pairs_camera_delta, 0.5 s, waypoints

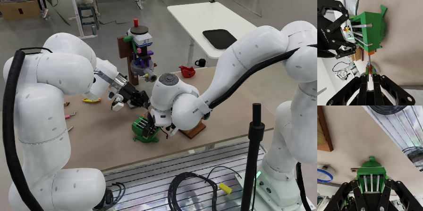R -39 123 1061, -22 63 74, -53 57 -64, 73. L -45 8 1134, 76 59 26, -53 35 77, 15. Camera 834, 0 -75 -66

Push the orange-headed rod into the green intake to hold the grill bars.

R: position x=+0 y=+0 z=+0 rotation rx=+0.0 ry=+0.0 rz=-0.1 grip=-40 | L: position x=-11 y=+12 z=-13 grip=-15
